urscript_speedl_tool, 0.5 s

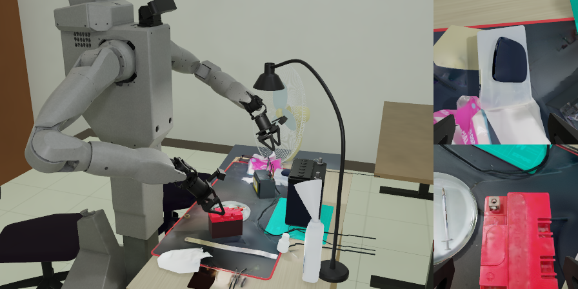R 7 793 1529, 66 73 16, 22 1 -98, 90. L 259 730 1985, 48 84 -25, -45 -1 -89, 75. Camera 896, 0 34 94, 100 0 0

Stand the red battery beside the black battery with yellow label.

speedl(in_tool([-0.010, 0.005, 0.070, -0.02, -0.01, 0.01]), a=5) # right
rq_move(120) # right
speedl(in_tool([0.000, 0.000, 0.000, 0.00, 0.00, 0.00]), a=5) # left
rq_move(41) # left
